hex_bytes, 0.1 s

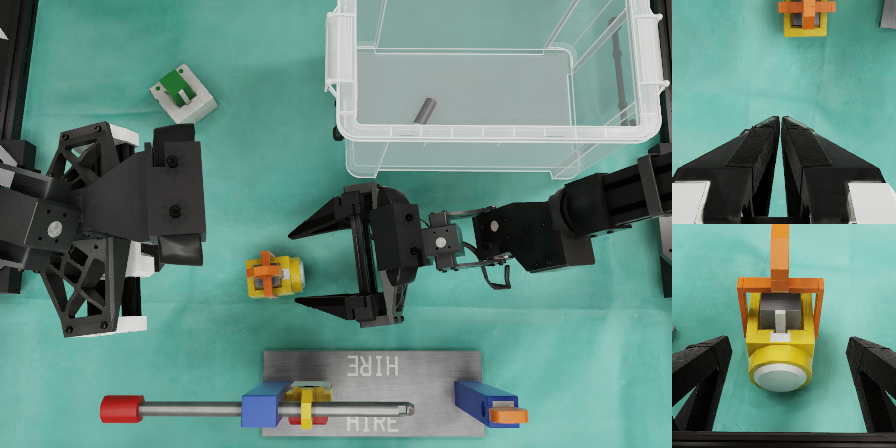R -37 628 71, -94 33 -11, -11 0 99, 63. L -152 481 74, 31 95 3, 11 0 -99, 0. Camera 687, -1 98 19, 100 1 0

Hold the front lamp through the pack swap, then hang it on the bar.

7B88068608008008000258A18458C17FC80D7FCFFF
